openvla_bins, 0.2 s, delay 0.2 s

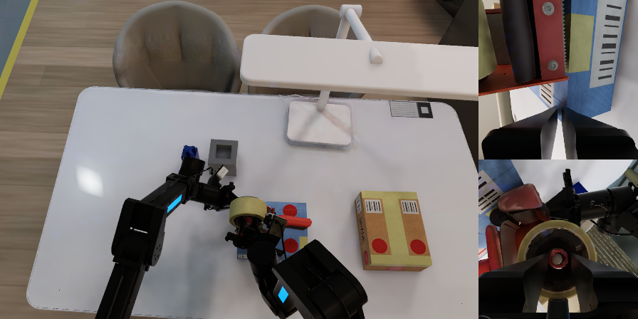R 21 168 970, -25 -55 80, -78 -38 -50, 23. L 6 131 1109, 87 27 41, -49 42 76, 0. Camera 1104, -1 -49 -87

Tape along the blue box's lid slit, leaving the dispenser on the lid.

147 128 127 128 128 128 1 128 128 127 128 128 128 0
